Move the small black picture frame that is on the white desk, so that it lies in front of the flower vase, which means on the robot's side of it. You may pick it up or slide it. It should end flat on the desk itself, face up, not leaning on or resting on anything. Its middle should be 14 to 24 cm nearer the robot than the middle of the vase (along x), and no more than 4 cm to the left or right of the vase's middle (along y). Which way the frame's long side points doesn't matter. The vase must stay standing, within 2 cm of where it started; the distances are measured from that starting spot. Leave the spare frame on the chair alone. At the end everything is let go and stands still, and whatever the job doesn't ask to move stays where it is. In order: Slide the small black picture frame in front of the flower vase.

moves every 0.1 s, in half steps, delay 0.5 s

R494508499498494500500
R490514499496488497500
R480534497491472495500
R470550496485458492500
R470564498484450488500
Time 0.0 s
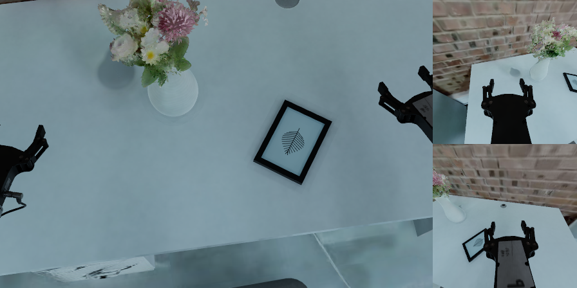C571 R576706353463527589592500539070e586732230 L418706331514527595599500485070e440731210

R468568498484444484500
R470576498484444482500
R472576498485442480500
R474576498487442480500e571422583
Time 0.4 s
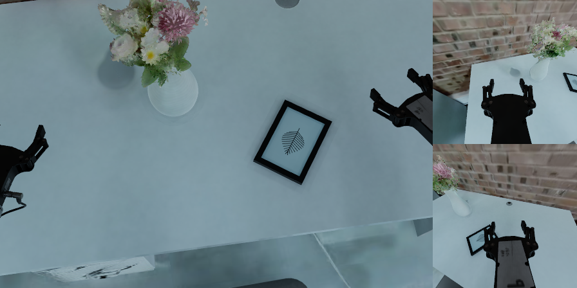C571 R572711352450531581585501553070e592729232 L418706331514527595599500485070e440731210

R480574501491442479500e552422594
R488580498491444475500
R486574502493446477500
R489562505497454479500
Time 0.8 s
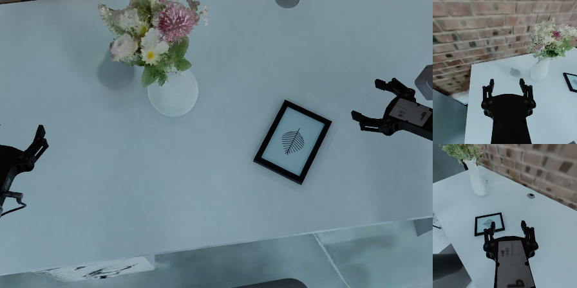C571 R564725350427545551557500582070e608720242 L418706331514527595599500485070e440731210

R500556502499460480500e500412587
R504536503500474486500
R507522505499486490500
R501508504501494496500
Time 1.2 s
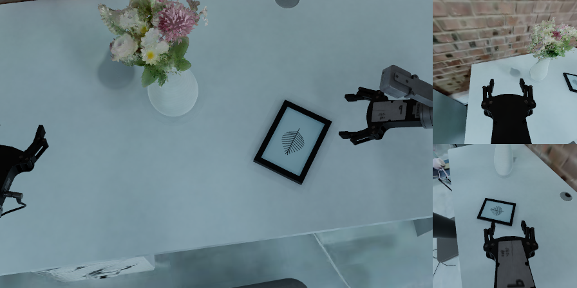C571 R558740349420558514517500598070e617706260 L418706331514527595599500485070e440731210

hold
hold
hold
hold
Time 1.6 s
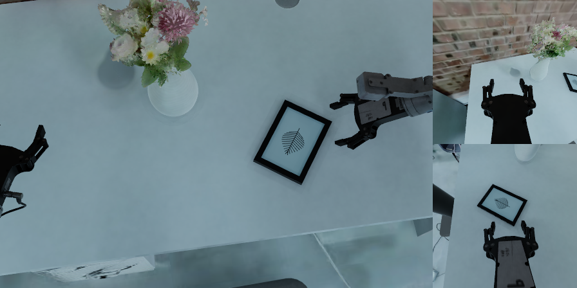C571 R557750349425566495493500600070e617692274 L418706331514527595599500485070e440731210

R500512502
R497524504
R494540503498498500500
R490548503
R474530498e488496516
R462512497e499488510
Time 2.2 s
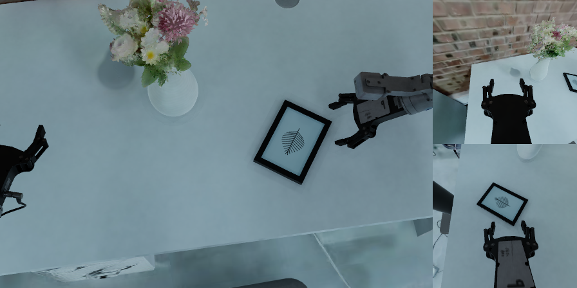C571 R557751349426567493491500600070e616691277 L418706331514527595599500485070e440731210

R459502488
R456500484
R445500472500502500500
R437504463
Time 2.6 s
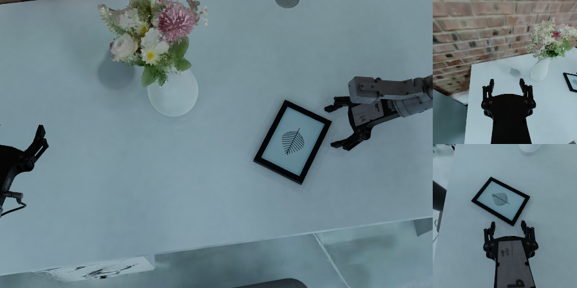C571 R555758350426567493490500600070e613693278 L418706331514527595599500485070e440731210

R426504453498502500500
R418504452498504500500e510500489
R414502450e505504491
R416502450500502500500
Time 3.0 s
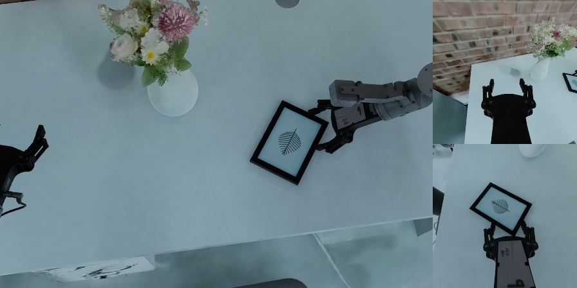C571 R546758349426568494492500600070e613692279 L418706331514527595599500485070e440731210

R414500454
R412500449498502502500
R410500453498502502500
R410500451500502502500
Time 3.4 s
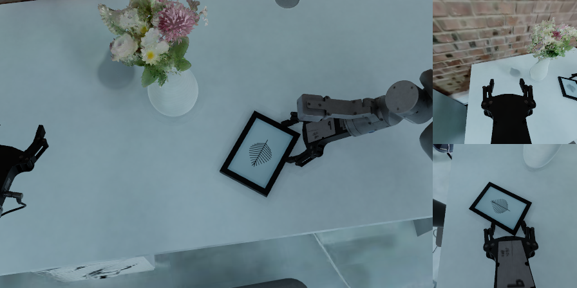C571 R531759341427568497495500600070e615693276 L418706331514527595599500485070e440731210

R417500456500502502500
R425500459498502500500
R446500470e476530499
R463500477e482524496
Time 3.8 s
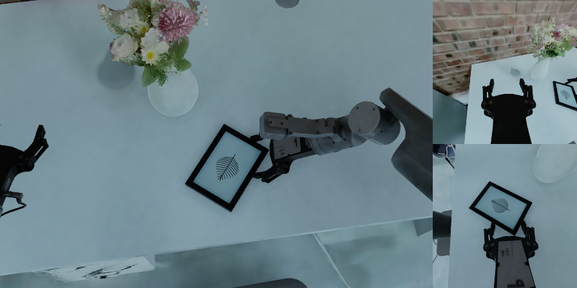C571 R515759333427568499499500600070e614695275 L418706331514527595599500485070e440731210

R483500490
R493500495
hold
hold
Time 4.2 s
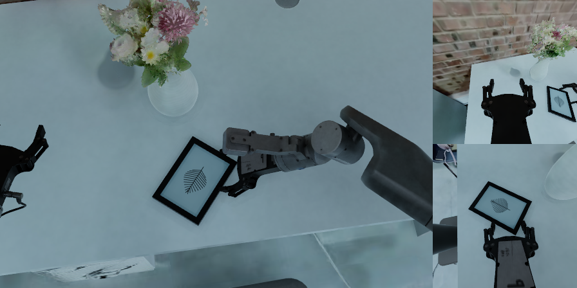C571 R500759327427568502502499600070e610700277 L418706331514527595599500485070e440731210

R508492497
R518486499
R524466501499508504500
R522450501499516506500
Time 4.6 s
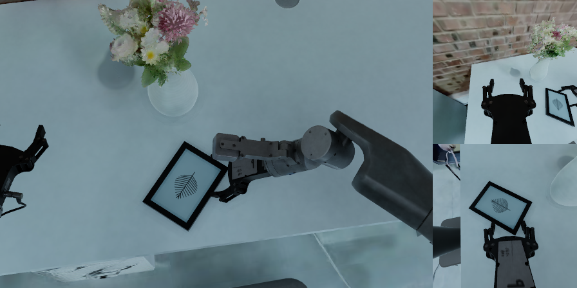C571 R497759325427568501501500600071e608702276 L418706331514527595599500485070e440731210

R545434498501524508500
R567426497502528512500
R583426497503528510500
R584430493503526508500
R569440496503520506500
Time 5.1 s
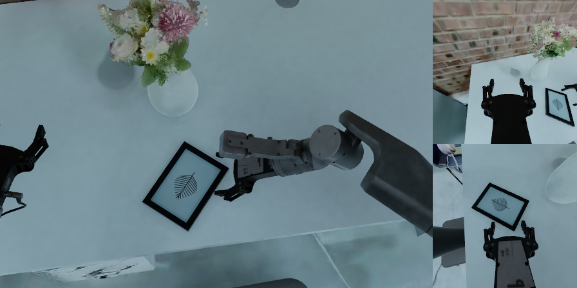C571 R500754325426567504505500600071e612700273 L418706331514527595599500485070e440731210

R557452496503516505500e542454447
R539468497501512504500e526468461
R525482495500508502500
R512494498
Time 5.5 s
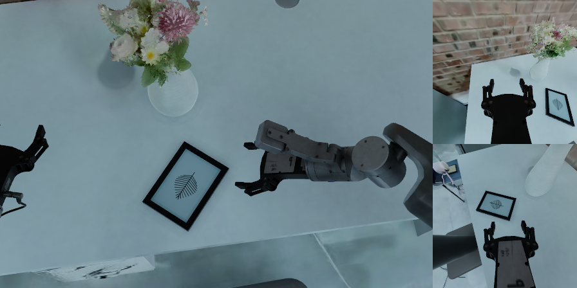C571 R512739325423560519525501597071e624694262 L418706331514527595599500485070e440731210

R504496499
hold
hold
hold
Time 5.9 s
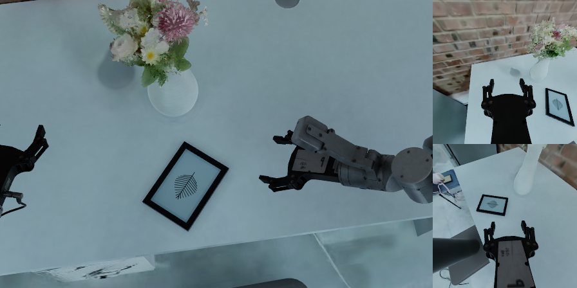C571 R522730324423557529535500594071e632685253 L418706331514527595599500485070e440731210

hold
hold
hold
hold
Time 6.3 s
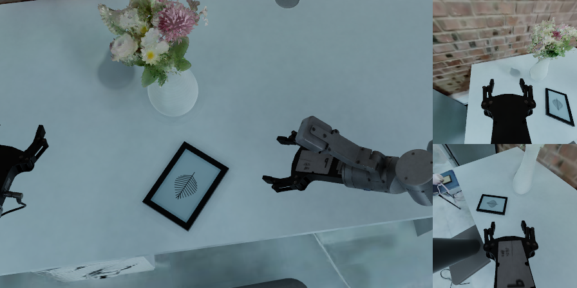C571 R523729324423557529536500593071e633684252 L418706331514527595599500485070e440731210

hold
hold
hold
hold
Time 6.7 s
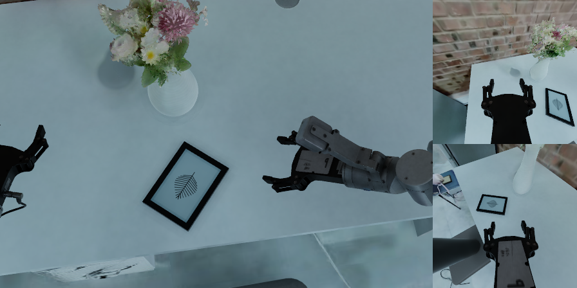C571 R523729324423557529536500593071e633683252 L418706331514527595599500485070e440731210

hold
hold
hold
hold
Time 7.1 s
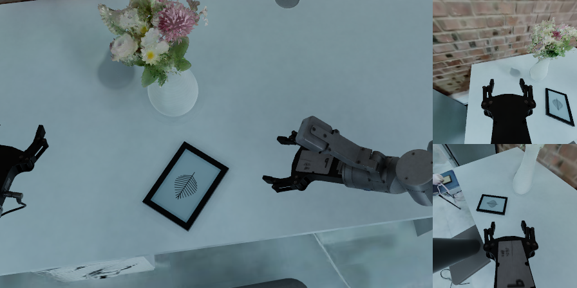C571 R523729324423557529536500593071e633683252 L418706331514527595599500485070e440731210

done
